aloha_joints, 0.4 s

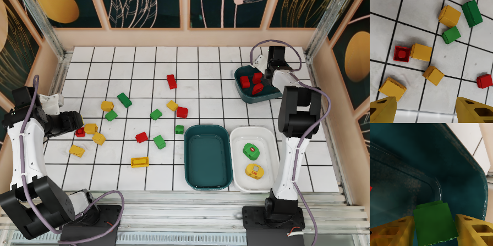R joints -2 132 97 -14 17 -58, 581 -390 52, 60 -34 -72, 51 -54 67, 36. L joints 26 70 59 -57 18 6, 265 374 170, 46 -13 -88, 21 -94 25, 53. Camera -163 -23 964, 48 2 -88, 1 -100 -1
[0.455, 1.218, 1.028, -0.992, 0.314, 0.109, 0.57, -0.039, 2.305, 1.702, -0.251, 0.293, -1.017, 0.39]

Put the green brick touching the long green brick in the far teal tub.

[0.455, 1.218, 1.028, -0.992, 0.314, 0.109, 0.58, -0.044, 2.336, 1.681, -0.131, 0.328, -0.996, 0.00]
